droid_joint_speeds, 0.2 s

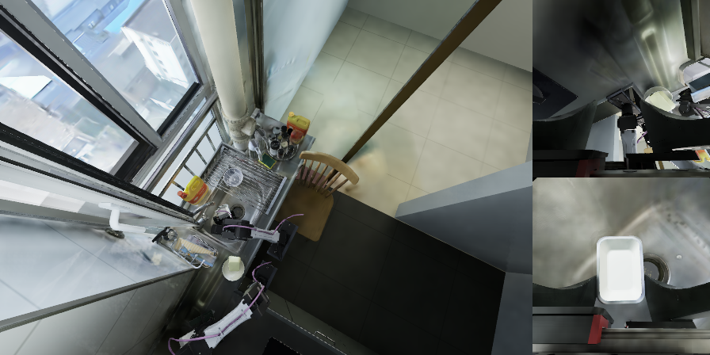R joints 22 136 50 30 45 47, 396 -89 -128, 62 -52 -58, -64 -77 0, 82. L joints 65 85 84 -80 2 9, 103 358 193, 9 12 -99, 82 -57 1, 86. Camera 60 -47 1349, 15 -27 -95, -88 -48 0

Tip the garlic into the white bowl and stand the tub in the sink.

[-0.01, 0.07, 0.03, 0.03, -0.02, -0.02, 0.36, 0.00, 0.00, 0.00, 0.00, 0.00, 0.00, 0.00]
